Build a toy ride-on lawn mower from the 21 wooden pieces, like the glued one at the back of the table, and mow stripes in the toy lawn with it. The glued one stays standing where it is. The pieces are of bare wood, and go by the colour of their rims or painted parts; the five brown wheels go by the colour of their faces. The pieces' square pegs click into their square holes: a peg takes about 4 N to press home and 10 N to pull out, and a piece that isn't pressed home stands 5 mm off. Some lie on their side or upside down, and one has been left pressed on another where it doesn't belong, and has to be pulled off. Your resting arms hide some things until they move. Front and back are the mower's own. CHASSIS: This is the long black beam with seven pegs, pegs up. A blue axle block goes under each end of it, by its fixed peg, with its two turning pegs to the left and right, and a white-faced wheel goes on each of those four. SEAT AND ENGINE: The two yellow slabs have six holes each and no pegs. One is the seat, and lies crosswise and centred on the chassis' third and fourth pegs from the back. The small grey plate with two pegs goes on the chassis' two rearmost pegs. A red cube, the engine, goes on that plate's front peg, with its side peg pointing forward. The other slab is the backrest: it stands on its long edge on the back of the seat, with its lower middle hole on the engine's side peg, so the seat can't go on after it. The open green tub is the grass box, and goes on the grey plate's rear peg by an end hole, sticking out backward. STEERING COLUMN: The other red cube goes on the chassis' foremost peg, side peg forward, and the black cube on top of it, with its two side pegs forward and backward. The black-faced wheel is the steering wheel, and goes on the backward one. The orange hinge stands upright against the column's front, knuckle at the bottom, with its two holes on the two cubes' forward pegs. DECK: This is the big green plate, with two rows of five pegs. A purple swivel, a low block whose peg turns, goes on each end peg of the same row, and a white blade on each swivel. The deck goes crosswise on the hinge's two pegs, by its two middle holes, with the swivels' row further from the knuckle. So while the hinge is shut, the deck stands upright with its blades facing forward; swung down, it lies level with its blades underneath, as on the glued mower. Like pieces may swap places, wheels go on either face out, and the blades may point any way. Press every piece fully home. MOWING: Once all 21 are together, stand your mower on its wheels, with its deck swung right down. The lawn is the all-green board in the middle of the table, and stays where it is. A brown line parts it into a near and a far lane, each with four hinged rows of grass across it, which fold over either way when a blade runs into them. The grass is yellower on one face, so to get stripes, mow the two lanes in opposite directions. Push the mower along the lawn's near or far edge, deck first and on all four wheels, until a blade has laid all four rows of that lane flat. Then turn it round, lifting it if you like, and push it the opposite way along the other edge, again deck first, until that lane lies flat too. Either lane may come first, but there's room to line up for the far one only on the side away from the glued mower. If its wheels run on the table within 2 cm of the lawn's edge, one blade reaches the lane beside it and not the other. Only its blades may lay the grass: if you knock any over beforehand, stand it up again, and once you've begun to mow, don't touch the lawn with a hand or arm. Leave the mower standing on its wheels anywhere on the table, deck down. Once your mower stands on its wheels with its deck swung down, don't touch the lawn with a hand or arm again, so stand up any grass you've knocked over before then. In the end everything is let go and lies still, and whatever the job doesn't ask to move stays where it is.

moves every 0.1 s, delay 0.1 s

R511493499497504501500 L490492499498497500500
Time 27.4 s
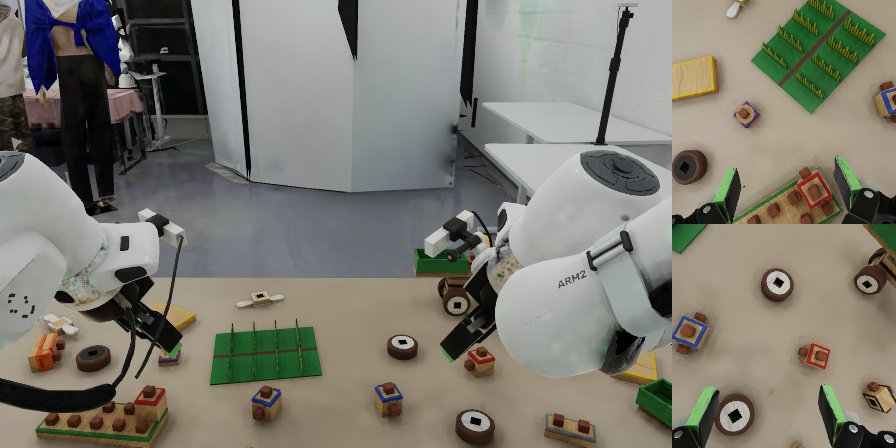C521 R548606407480583552577481561081e597499281 L439609409520585548584510446082e391500283

R522485498495508502500 L480483497496494499500
R541470497491514504500 L461466494493489499500
R552462494488518505500 L451457491491486498500
R558460494487519504500 L447455491490485499500
R555460495488520503500 L451457492491486499500
